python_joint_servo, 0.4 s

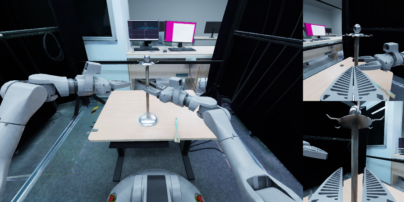R joints -56 -12 -10 -102 16 -23 39, 518 48 255, 62 79 0, 79 -62 0, 59. L joints 58 40 -11 -116 -34 48 -49, 463 144 297, 61 -76 -24, -78 -63 1, 0. Base. Camera -121 26 568, 84 0 -55, 0 -100 0
right.servo_j([-0.980, -0.215, -0.171, -1.779, 0.272, -0.403, 0.677])
right.gripper.move(0.059)
left.servo_j([1.017, 0.695, -0.185, -2.022, -0.602, 0.843, -0.850])
left.gripper.move(0.000)
base.move(0.000, 0.000, 0.000)

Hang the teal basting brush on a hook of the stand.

right.servo_j([-1.056, -0.262, -0.100, -1.873, 0.309, -0.421, 0.712])
right.gripper.move(0.060)
left.servo_j([1.012, 0.724, -0.124, -2.159, -0.601, 1.063, -0.744])
left.gripper.move(0.040)
